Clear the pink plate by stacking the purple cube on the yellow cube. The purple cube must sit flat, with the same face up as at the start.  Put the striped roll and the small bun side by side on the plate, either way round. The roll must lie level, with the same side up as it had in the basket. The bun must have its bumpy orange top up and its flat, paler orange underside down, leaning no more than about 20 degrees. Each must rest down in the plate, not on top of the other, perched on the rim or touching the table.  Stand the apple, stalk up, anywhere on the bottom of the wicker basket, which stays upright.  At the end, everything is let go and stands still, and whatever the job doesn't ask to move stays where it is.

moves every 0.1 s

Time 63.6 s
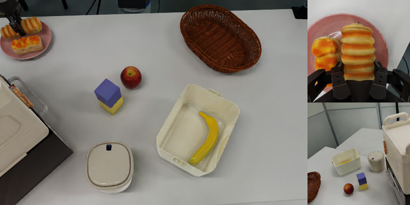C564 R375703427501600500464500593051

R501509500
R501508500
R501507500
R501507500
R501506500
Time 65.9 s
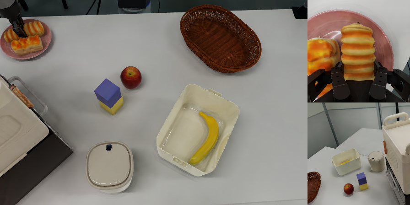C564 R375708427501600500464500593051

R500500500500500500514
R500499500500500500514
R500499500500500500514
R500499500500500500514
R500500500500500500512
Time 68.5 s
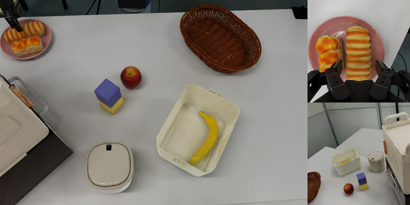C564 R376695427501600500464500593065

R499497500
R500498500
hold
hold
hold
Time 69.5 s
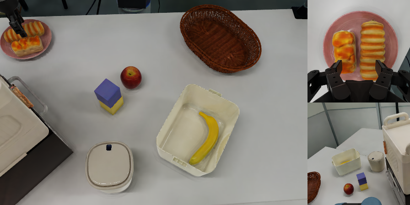C564 R382694420500600500464500593065

R594494417
R619493411
R591496437
R619495430
R593497449
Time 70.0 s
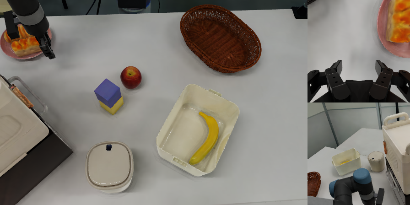C564 R412691394500600500464500593065

R623495444
R596497460
R623496458
R641495463
R616497472
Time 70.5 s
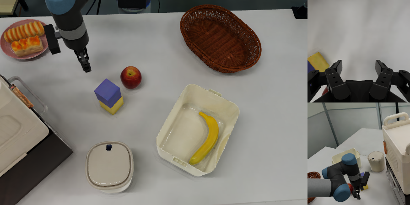C564 R446689379500600500464500593065

R622497478
R611498486
R593499491
R566500495
R541501498
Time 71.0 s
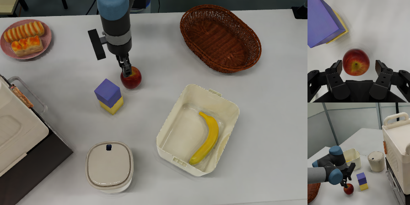C564 R481687374500600499464501593065

R522502500
R511503500
R504503500
R500503500
R497502500
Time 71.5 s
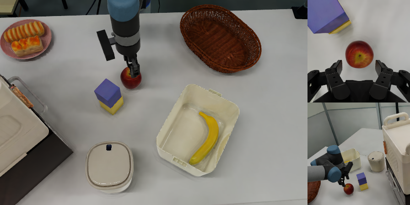C564 R486688374500600500464500593065

R496501500
R496500500
R496500500
R497500500
hold
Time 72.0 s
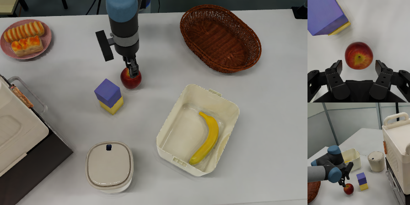C564 R485688374501600500464500593065

hold
hold
hold
hold
R502506501500500500520
R502512501500500500520
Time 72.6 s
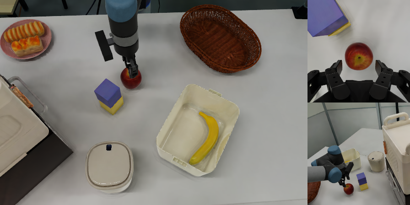C564 R484688373500600500464500593065

R502517501500500500520
R502522501500500500520
R502524501500500500508
R502524501
R502524501
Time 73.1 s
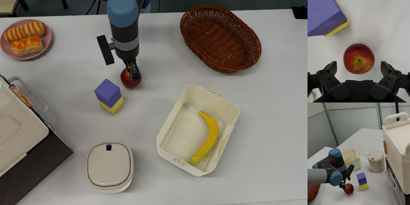C564 R485694374500600500464500593084

R503522501
R502517500
R502516500
R502515500
R502515501
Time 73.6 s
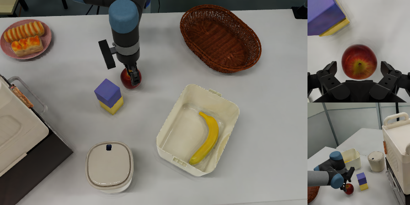C564 R485699374500600500464501593084

R501514501
R501514501
R501512501
R501512501
R501510501
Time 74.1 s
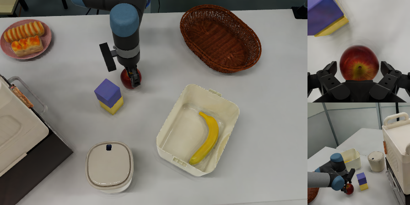C564 R485703374500600500464501593084

R501510500
R501509500
R501508500
R501507501
R501507501
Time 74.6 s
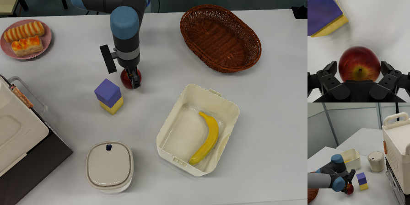C564 R485705374500600500464501593084

R501506501
R501506501
R501506501
R501506501
R501506500
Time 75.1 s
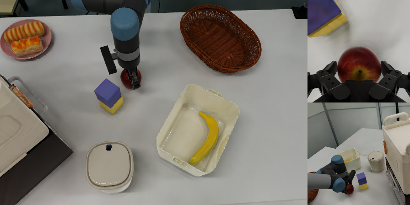C564 R485706374500600500464501593084

R501506500
R501505500
R501505501
R501505501
R501505501
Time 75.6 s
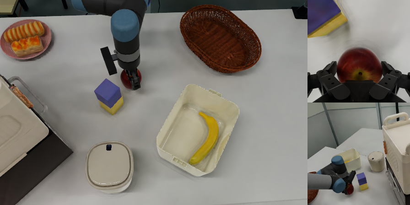C564 R485708374500600500464501593084

R501504501
R501503501
R501503501
R501502500
R501502500
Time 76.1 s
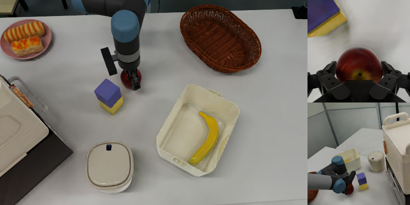C564 R485708374500600500464500593084

hold
hold
hold
hold
hold
R500499500500500500460
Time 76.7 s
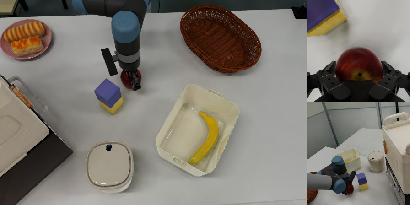C564 R485709374500600500464500593084

R500499500500500500460
R500499500500500500460
hold
R500499500500500500460
R500499500500500500460
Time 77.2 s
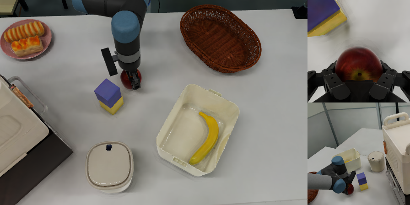C564 R485709374500600500464500593072

R500500500500500500460
R500500500500500500460
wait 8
R500485499
R499453498
R500420499
R500411501
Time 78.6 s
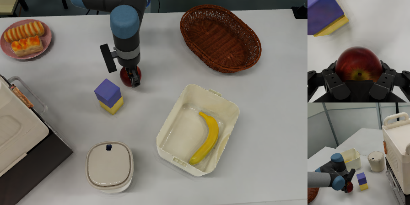C564 R485703373501600500464500593071

R500426501
R500449502
R500470501
R500484501
R500491500
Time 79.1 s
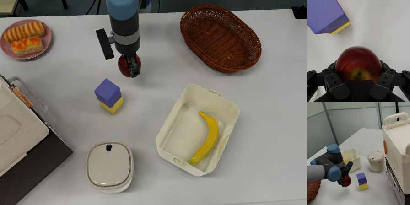C564 R485686374501600500464500593071

R500494500
R500496500
R500498500
hold
hold
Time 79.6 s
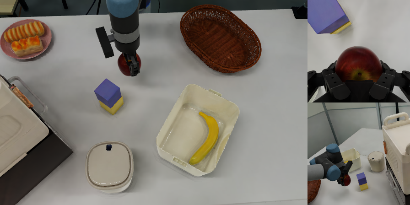C564 R485684374500600500464500593071

hold
R511501501
R541502506
R585502517
R631503534
R615503532
R640503551
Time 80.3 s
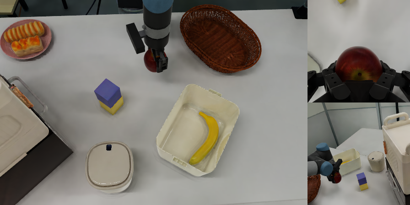C564 R511685379500600500464500593071

R605503542
R626503562
R595503551
R612503571
R583503557
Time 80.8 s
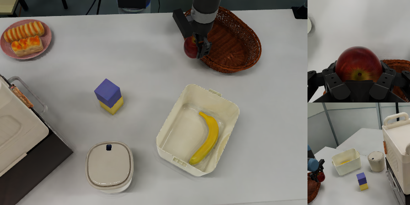C564 R545685395501600500464500593071

R592503572
R588503576
R575503569
R554503552
R532503534
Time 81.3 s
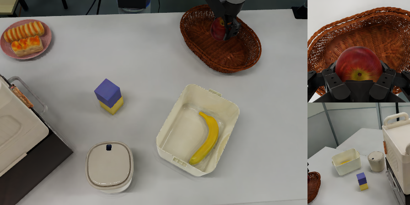C564 R569685414501600500464500593071

R516502519
R507502510
R503502505
R501502503
R500502501
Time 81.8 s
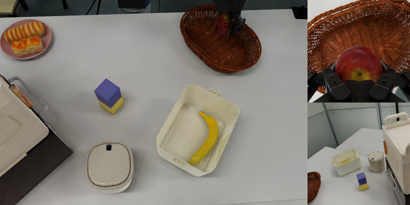C564 R572686417500600500464500593071

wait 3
R499506500
R499512500
R499518500
R499522501
R499524501
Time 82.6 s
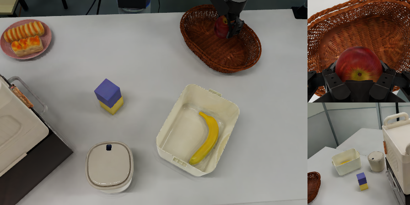C564 R572689418500600500464501593071

R499525501
R499524501
R499520500
R499519500
R499517500
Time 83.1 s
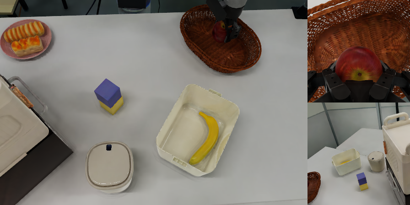C564 R572695418500600500464501593071

R499517500
R499516500
R499515500
R499514500
R499513500
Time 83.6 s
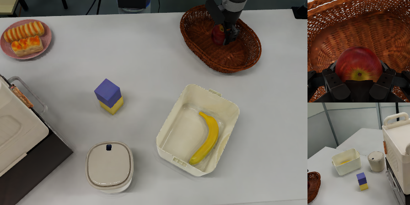C564 R572700418500600500464501593071

R499512500
R499511500
R499510500
R499509500
R499508500
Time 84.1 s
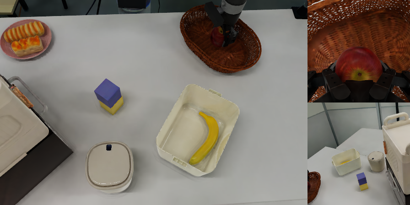C564 R571702418500600500464501593071

R499507500
R499507500
R499506500
R499506500
R499506500
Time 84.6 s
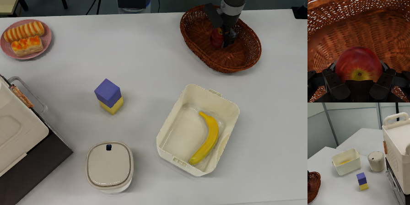C564 R571704418500600500464501593071

R499506500
R499506500
R499506500
R499506500
R499506500
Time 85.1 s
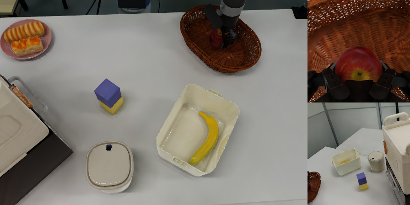C564 R571705419500600500464501593071

R499506500
R500505499
R500504499
R500503499
R500502499
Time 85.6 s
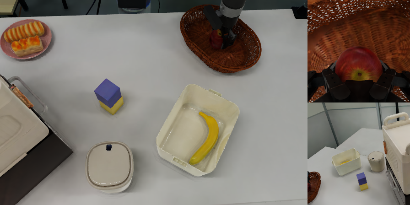C564 R571706419500600500464500593071

R500502499
hold
hold
R500500499500500500514
R500499499500500500513
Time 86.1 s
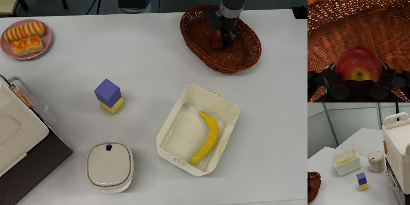C564 R571707419500600500464500593071

R500499500500500500513
R500499500500500500513
R500499500500500500512
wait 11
R500487499
R501456498
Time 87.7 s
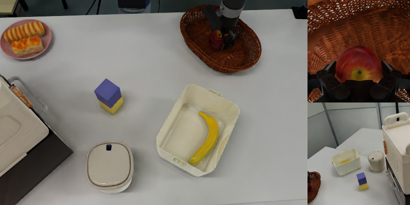C564 R571706418500600500464500593085

R500426499
R500417501
R499433502
R499455502
R499475502
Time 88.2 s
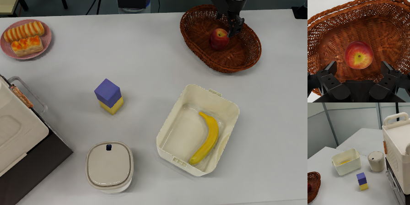C564 R571686418500600500464500593085

R500488501
R500495500
R500498500
hold
hold
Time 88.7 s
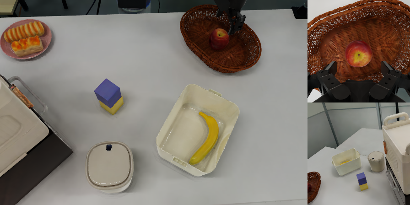C564 R571684418500600500464500593085

hold
hold
hold
hold
hold
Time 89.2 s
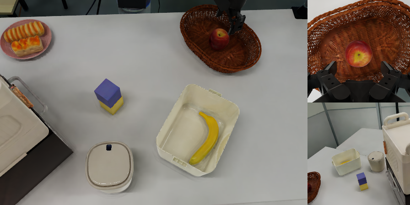C564 R571684418500600500464500593085

hold
hold
hold
hold
hold
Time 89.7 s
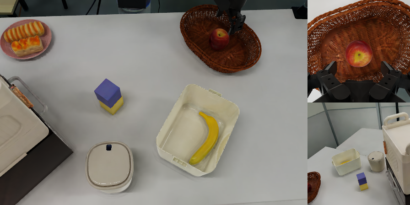C564 R571684418500600500464500593085

done
